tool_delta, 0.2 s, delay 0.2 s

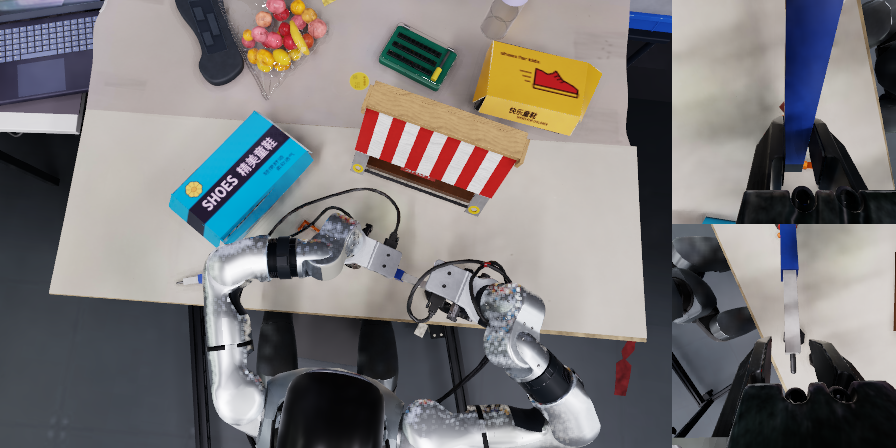R 188 767 34, -35 92 17, 43 -1 90, 34. L 50 856 99, 23 96 -13, -44 -1 -90, 18. Camera 919, 1 98 19, 100 -1 0

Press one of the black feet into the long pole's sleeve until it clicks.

R473500491500500501524 L502500492500501500487
